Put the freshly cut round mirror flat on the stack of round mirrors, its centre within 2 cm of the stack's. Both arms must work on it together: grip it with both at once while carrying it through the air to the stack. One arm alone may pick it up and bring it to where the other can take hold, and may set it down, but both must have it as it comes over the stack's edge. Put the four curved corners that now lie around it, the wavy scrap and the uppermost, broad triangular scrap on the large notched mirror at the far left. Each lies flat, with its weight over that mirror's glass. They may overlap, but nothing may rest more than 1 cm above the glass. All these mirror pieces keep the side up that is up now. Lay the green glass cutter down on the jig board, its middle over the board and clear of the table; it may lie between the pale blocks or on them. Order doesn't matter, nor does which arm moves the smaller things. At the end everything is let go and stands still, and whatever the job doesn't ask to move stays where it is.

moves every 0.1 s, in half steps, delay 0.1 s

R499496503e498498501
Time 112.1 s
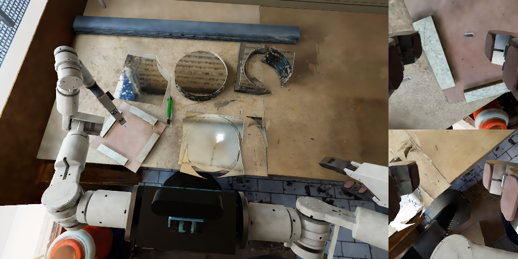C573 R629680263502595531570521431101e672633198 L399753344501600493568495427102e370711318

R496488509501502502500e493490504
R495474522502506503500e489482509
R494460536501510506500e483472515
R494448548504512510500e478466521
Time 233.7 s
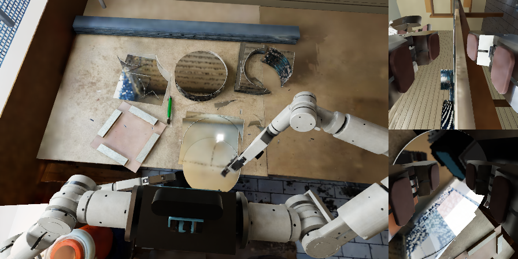C573 R553744278465587465439451438051e657633268 L478775265598499519501600503051e328726193

R487512459475504536500e576592498
R488512453469510545500e589616481
R490512452469516552500e593628457
R494512456470524554500e592630428
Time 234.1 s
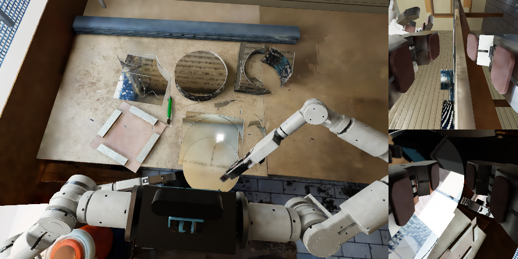C573 R550746268441565453456424452051e673652265 L478775265598499519501600503051e328726193

R502512461470532551500e582622401
R512516469474540546500e568602374
R522522475478546537500e552572355
R534528479482550528500e533542351
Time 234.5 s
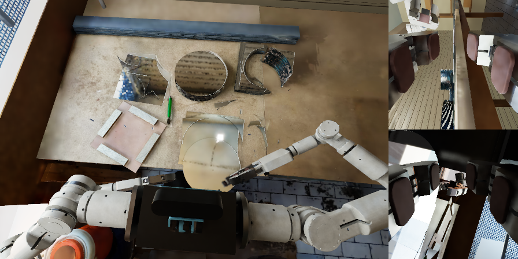C573 R551749261412529462480405475051e688675244 L478775265598499519501600503051e328726193

R541534479485548518500e518514360
R542536481487544510500e504494380
R540532480489536505500e495480404
R533528482491526501500e492476432
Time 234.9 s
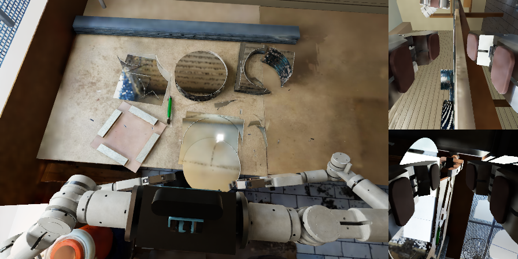C573 R559756256401514492487401489051e692679217 L478775265598499519501600503051e328726193

R522518489495516499500e495484461
R508506498499506498500e496492482
hold
hold
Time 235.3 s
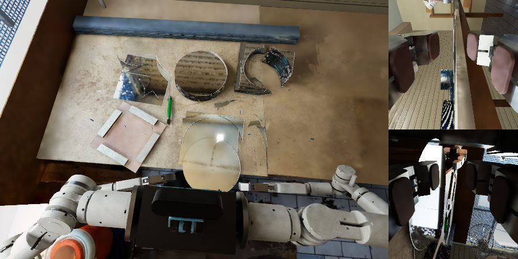C573 R563759254401514501486401493051e691676208 L478775265598499519501600503051e328726193

hold
hold
R503500501498502501500e500500504
R509506504494506506500e503502520
R519516507492512510500e505510539
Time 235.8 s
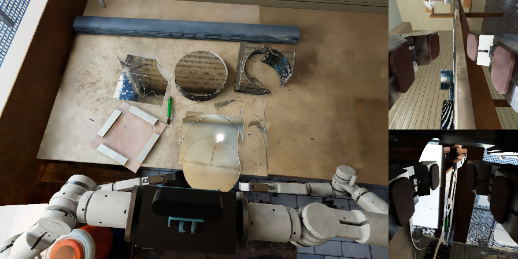C573 R564759255401513503487401494051e691676210 L478775265598499519501600503051e328726193

R526528512490518511500e507518550
R532544513487522510500e506528555
R536558513490522506500e505536553
R537562508492520502500e503538543
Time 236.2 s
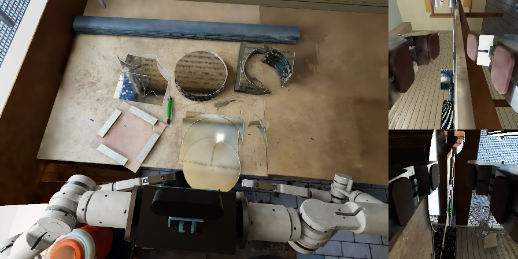C573 R570765259402506516494400501051e692680219 L478775265598499519501600503051e328726193

R531556505493518500500e500534531
R521540499495512499500e500522516
R508516498e499510505
R502504499
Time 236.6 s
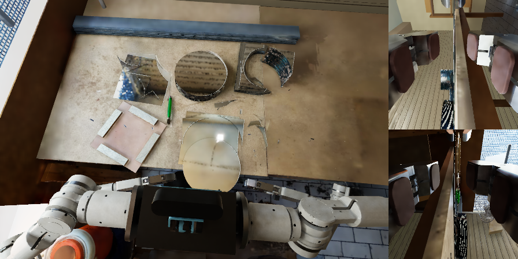C573 R575775259404507526494400505051e693685225 L478775265598499519501600503051e328726193

hold
hold
hold
hold
R471504511e500510507
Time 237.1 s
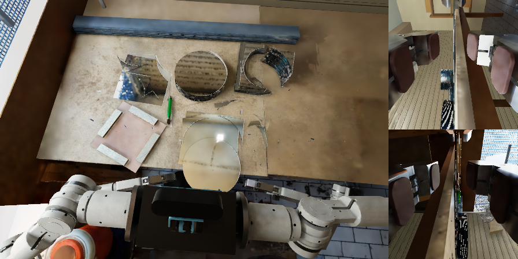C573 R575775259404507527494400506051e693686225 L478775265598499519501600503051e328726193

R408506533e498528524
R364500539e495540538
R387490522e495534531
R451490504e498516513
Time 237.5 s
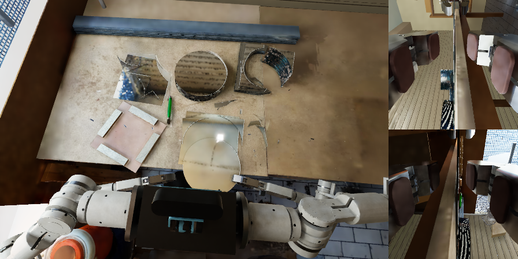C573 R556776265404507527494400505051e692691230 L478775265598499519501600503051e328726193

R493496500
hold
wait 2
L528506504e510520505
L595512514498500501500e537568515
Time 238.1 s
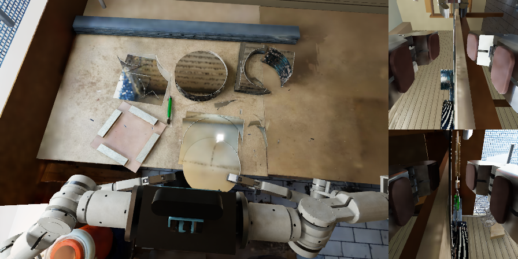C573 R552775266404506526495400505051e692693231 L479775265598499519501600503051e329728193

L643502523e560600525
L619484521e553582526
L551484511e526538515
L511494503
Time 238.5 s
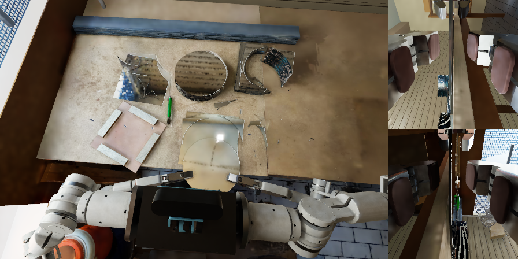C573 R552775266404506526495400505051e692693231 L502775268598499519501600502051e337742197

hold
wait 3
R500500500500500500466 L500498500502500499465
R500500500500500500466 L500498500502500499465
hold
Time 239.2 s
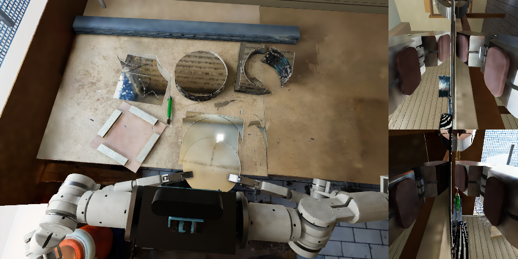C573 R552775266404506526495400505017e692693231 L503775268598498518501600502015e338743197

R500500500 L500500500
R500500500 L500500500
hold
hold
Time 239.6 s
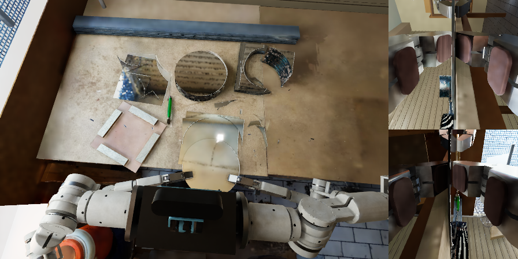C573 R551775266404507526495400505016e692692231 L503775269598498519501600503015e338743197

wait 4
R500498500 L500498500
R501490502503498501500 L499490503
R500484504505498501500e500492504 L499482503503500501500e505498490
R499478503505500501500 L501476502505500501500e505496485
R500472500505500501500 L500472504505500501500
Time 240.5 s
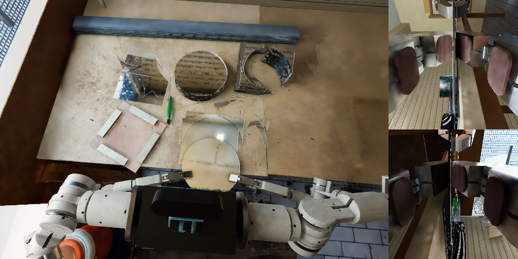C573 R552773266404506526495400503016e692691231 L502773269598499519500600504015e338743196

R500482500 L500482500
R501496502 L501496497
hold
hold
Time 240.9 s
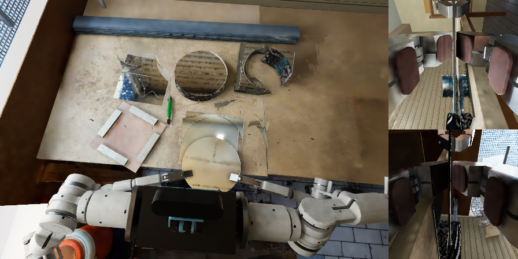C573 R552770267404505526496400502016e692690230 L502770270598499519500600505015e338742195

hold
hold
R496480500505498504500 L497480499505498492500
R492460502509498506500 L495460499508496486500
R487444506510496508500 L487450498507494477500
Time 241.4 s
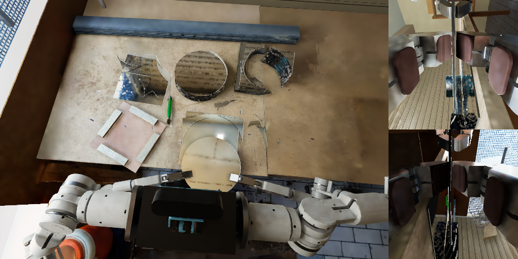C573 R551767266403502526497400500016e692690230 L502767269598495519504600508015e340742193

R483432506510494513500 L482446494507492470500
R479438508508492514500 L479454496506490475500e547508455
R477448509506492510500 L478458499505492481500
R470458512504494507500 L471466502501494490500
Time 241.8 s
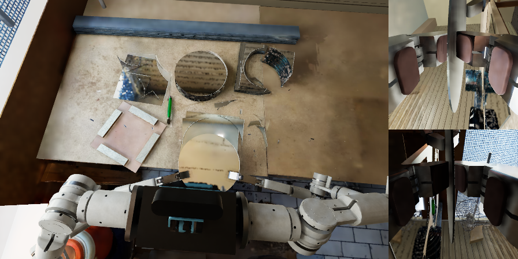C573 R547754268403493521506400493016e692689231 L498756268594476524521597515015e347743185

R465468512500494504500 L466472502499494498500
R470478512e495502531 L470480504
R474484511501498502500e495502534 L475488506500498500500
R475488508501496502500 L477490505500496500500e502482480
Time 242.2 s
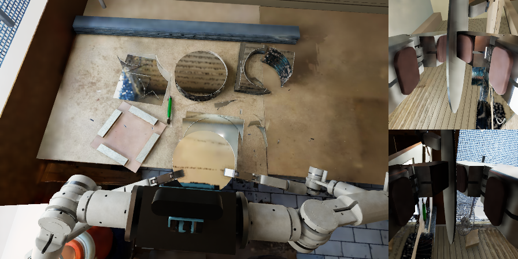C573 R541748271402490518509401493016e692690235 L492750269592473527524596516015e346739181

R475490508 L477488505e504482479
R477490509501498502500 L478488506
R477490509501496502500 L476492507501498502500
R476490510 L476492507
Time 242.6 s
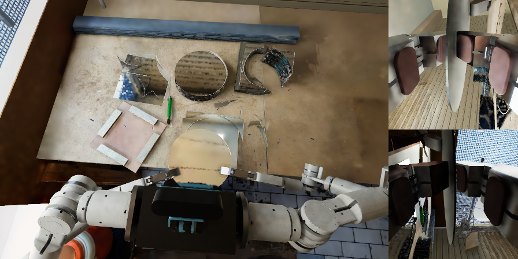C573 R536746273402489516510401492016e691692240 L487748270592473529523596517015e346736179

R476490510501498502500e491508538 L476492507500498500500
R476492510499498503500e488508542 L477492509e501486486
R475494508499496503500 L476492507498498501500e502484485
R476492510 L476492510
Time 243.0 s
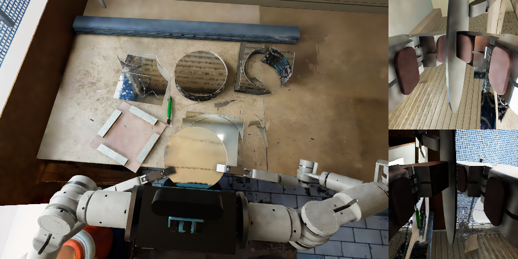C573 R530744275402487514512401493016e689693246 L482746272592473530523596517015e344733178

R477492512 L477492509501498502500
R477492512501498502500 L477492509
R477492512e485506540 L476492510500498500500
R477494512499498503500e484504543 L476494510e501488490
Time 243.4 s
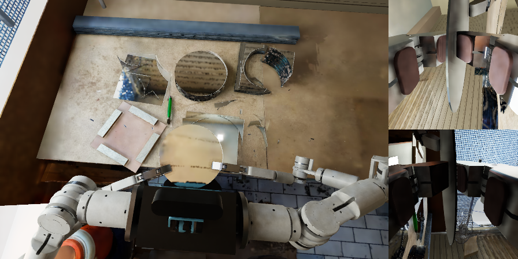C573 R525742278402486513513401492016e687696251 L477744274591474531522596517015e343730176

R476494510 L477494509498498501500e503488489
R474494511501496502500 L477492512
R480496510 L481494507501498502500
R480494510 L482496509
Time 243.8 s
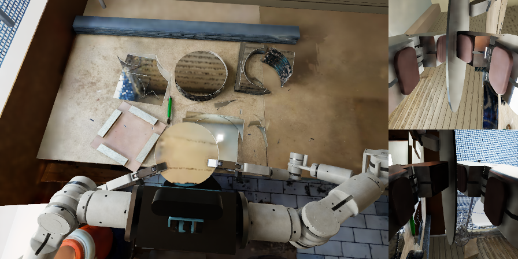C573 R521742281402485511514401493016e684697259 L472743276591475533521596517015e342728175

R478494514 L478494511500498500500
R476494515501498502500e481502538 L477494512e500492493
R475494513e478502541 L477494512500498500500
R477496512498496501500 L477494512
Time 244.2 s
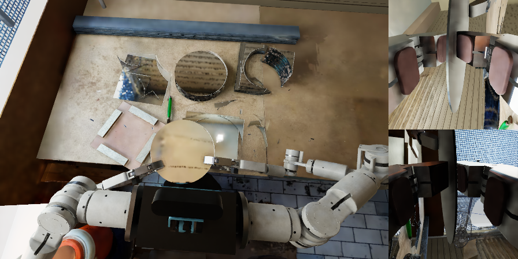C573 R516740284402484510515401492016e681698264 L467742278591475534520596518015e341726175

R477494512 L478494511499498503500
R477494512 L478496511
R480496513501498502500 L478494511
R479496515 L480494513e504502495
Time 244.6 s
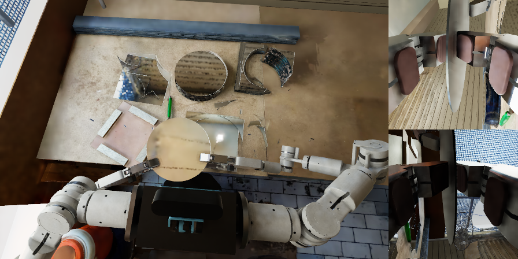C573 R511739286402484509516401493016e678699269 L462740281590476535519597518015e339724175

R477496516 L479496515500498500500e507502493
R479494515501498502500e476502533 L477494516
R478494514e473502536 L478494514501498502500
R475498513 L478496514
